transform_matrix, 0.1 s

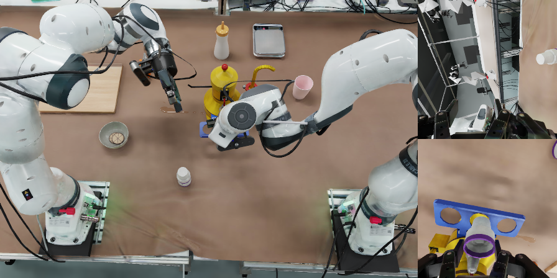R 275 -13 163, 45 10 -89, -25 97 -2, 50. L 233 136 325, -93 -33 -14, 19 -14 -97, 60. Camera -285 17 1158, 44 2 -90, 3 -100 -1
right matrix: -0.859 -0.249 0.447 0.275 -0.229 0.968 0.100 -0.013 -0.458 -0.016 -0.889 0.163; gripper: 0.050
left matrix: -0.301 0.190 -0.934 0.233 0.935 -0.135 -0.329 0.136 -0.189 -0.972 -0.137 0.325; gripper: 0.060

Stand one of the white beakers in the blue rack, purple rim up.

right matrix: -0.856 -0.249 0.454 0.275 -0.231 0.968 0.096 -0.017 -0.463 -0.022 -0.886 0.162; gripper: 0.010
left matrix: -0.302 0.191 -0.934 0.233 0.935 -0.133 -0.330 0.136 -0.187 -0.973 -0.138 0.325
